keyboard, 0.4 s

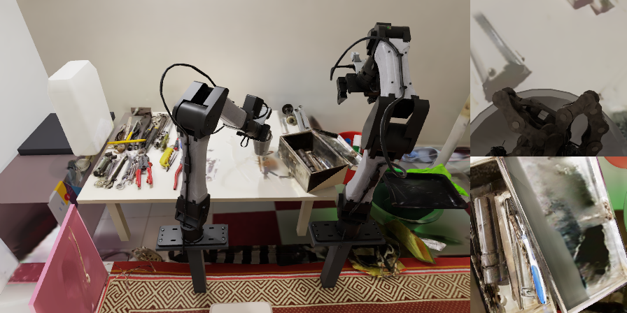R 373 433 829, 0 89 45, 100 0 1, 94. L 101 642 952, 37 64 67, 88 0 -48, 29. Camera 730, 0 62 78, 100 0 0

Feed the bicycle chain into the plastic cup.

L> a14 r10 s26 k6 j3
